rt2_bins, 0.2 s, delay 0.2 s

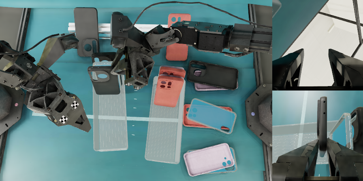R 74 46 193, -17 71 -68, 98 8 -16, 9. L -85 94 298, -39 -61 -70, -37 -59 72, 33. Camera -158 -31 790, 28 3 -96, 4 -100 -2

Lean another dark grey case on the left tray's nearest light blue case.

0 128 128 128 128 128 128 255 128 128 128 128 127 128 129
